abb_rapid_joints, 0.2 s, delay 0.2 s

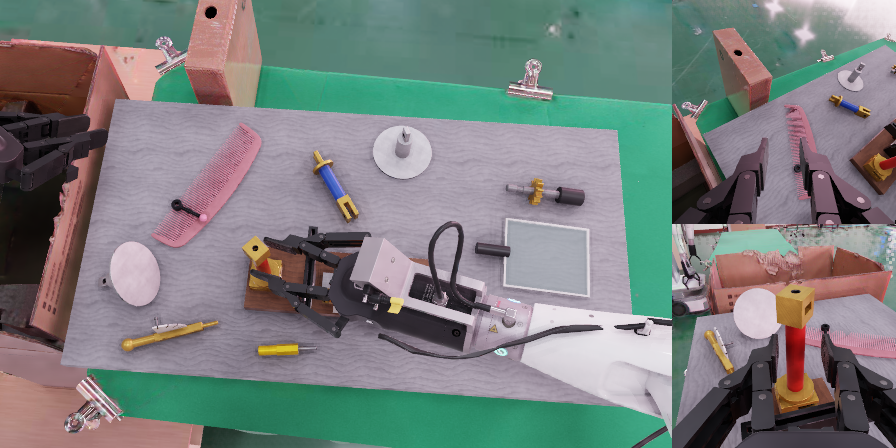R joints -110 57 102 52 -12 -54 -34, 444 99 260, 25 95 -19, 97 -26 0, 35. L joints 49 -26 -51 -57 16 55 -19, 547 296 347, 56 -55 -62, -58 -79 18, 27. Camera 232 3 990, 34 3 -94, 8 -100 0
T_ROB_R: MoveAbsJ [-109.9,56.7,101.6,51.7,-12.1,-53.7,-33.8], vmax, fine, tool0;
T_ROB_R: g_MoveTo 34.8;
T_ROB_L: MoveAbsJ [49.1,-25.7,-50.8,-57.1,15.9,54.6,-18.9], vmax, fine, tool0;
T_ROB_L: g_MoveTo 27.2;

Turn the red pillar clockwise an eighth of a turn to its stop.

T_ROB_R: MoveAbsJ [-109.8,56.7,101.7,52.1,-11.9,-53.8,-33.6], vmax, fine, tool0;
T_ROB_R: g_MoveTo 35.9;
T_ROB_L: g_MoveTo 27.7;
